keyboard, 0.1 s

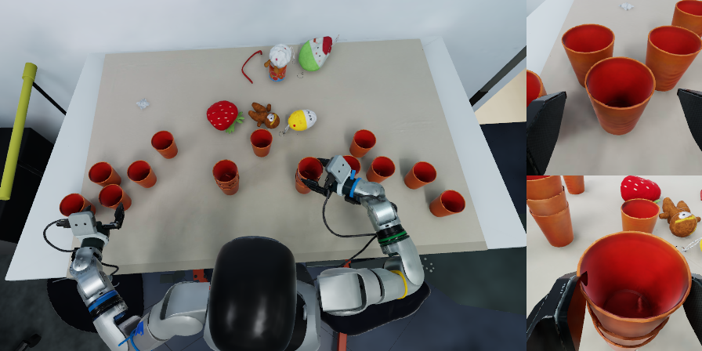R 129 745 317, -78 35 52, 55 -2 84, 66. L -427 771 220, -10 35 93, 99 0 11, 81. Camera 872, 0 93 38, 100 0 0

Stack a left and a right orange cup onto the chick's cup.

R> z16
